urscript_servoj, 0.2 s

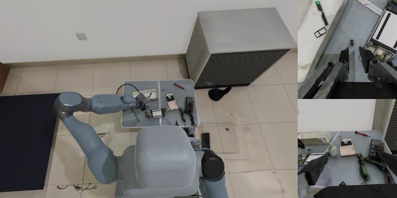R joints -127 77 34 133 11 6 -2, 299 -216 116, 95 12 -29, 12 -99 -2, 101. L joints -38 -53 104 -108 -98 26 -10, 441 44 36, 22 -35 -91, -85 -53 0, 21. Camera -5 34 1202, 40 -1 -92, -6 -100 -1
servoj([-2.2128, 1.3364, 0.6011, 2.3211, 0.1881, 0.1083, -0.0304]) # right
rq_move(0) # right
servoj([-0.6605, -0.9232, 1.8146, -1.8797, -1.7053, 0.4518, -0.1761]) # left
rq_move(203) # left

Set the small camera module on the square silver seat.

servoj([-0.6070, -0.9577, 1.8130, -1.8274, -1.7013, 0.4215, -0.1843]) # left
rq_move(198) # left
